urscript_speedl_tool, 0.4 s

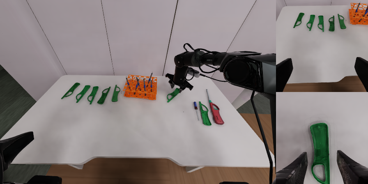R 247 427 463, 18 97 17, 68 0 -73, 49. L -295 227 86, 3 60 80, 100 -1 -3, 99. Camera 479, 0 70 71, 100 -1 0

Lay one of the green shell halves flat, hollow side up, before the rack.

speedl(in_tool([-0.014, -0.003, 0.042, 0.00, 0.00, 0.00]), a=5) # right
rq_move(131) # right
speedl(in_tool([0.000, 0.000, 0.000, 0.00, 0.00, 0.00]), a=5) # left
rq_move(0) # left
